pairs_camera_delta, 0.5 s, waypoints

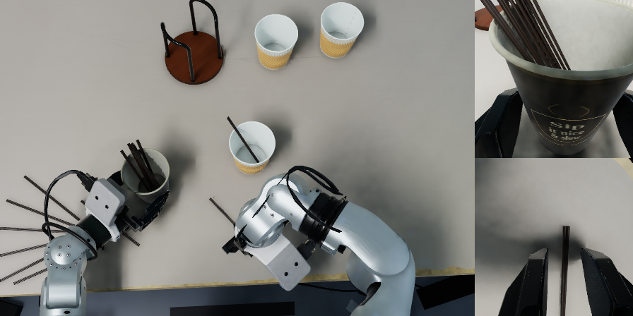R 26 133 934, -2 30 95, -73 65 -22, 22. L -139 39 935, 63 -61 48, 76 62 -22, 61. Camera 939, 0 -32 -95

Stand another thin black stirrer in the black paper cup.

R: position x=+1 y=+0 z=+1 rotation rx=-0.4 ry=+0.0 rz=+0.0 grip=-22 | L: position x=+0 y=+0 z=+0 grip=-3
